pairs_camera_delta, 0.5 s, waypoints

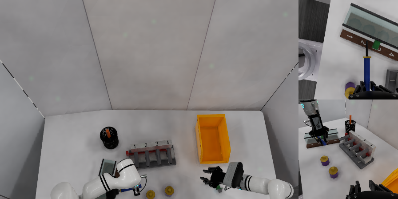R 240 325 1201, -64 6 77, 44 -79 43, 30. L -57 383 1226, 5 44 90, -22 -87 44, 13. Camera 1359, 0 -48 -88

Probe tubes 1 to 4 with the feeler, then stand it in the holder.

R: position x=+0 y=+0 z=+0 rotation rx=+0.1 ry=+0.0 rz=+0.0 grip=+1 | L: position x=+5 y=+8 z=-8 rotation rx=+1.4 ry=+10.6 rz=+18.2 grip=-13
